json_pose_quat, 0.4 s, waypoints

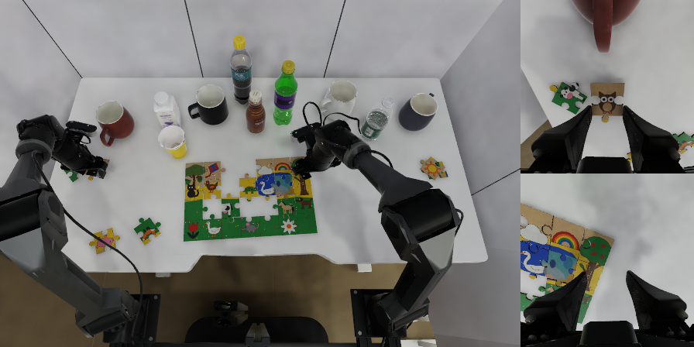R 359 -166 37, 8 3 -100, 41 -91 1, 64. L 359 444 43, 0 -2 -100, -24 -97 1, 49. Camera 0 -8 850, 39 -1 -92, -1 -100 0
{"right": {"position": [0.359, -0.166, 0.037], "rotation": [0.005, -0.977, -0.207, -0.040], "gripper": 0.064}, "left": {"position": [0.359, 0.444, 0.043], "rotation": [0.007, 0.993, -0.119, 0.003], "gripper": 0.049}}

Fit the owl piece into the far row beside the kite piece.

{"right": {"position": [0.348, -0.317, 0.041], "rotation": [0.052, -0.912, -0.388, -0.126], "gripper": 0.071}, "left": {"position": [0.333, 0.278, 0.039], "rotation": [0.001, 0.998, -0.057, 0.003], "gripper": 0.043}}
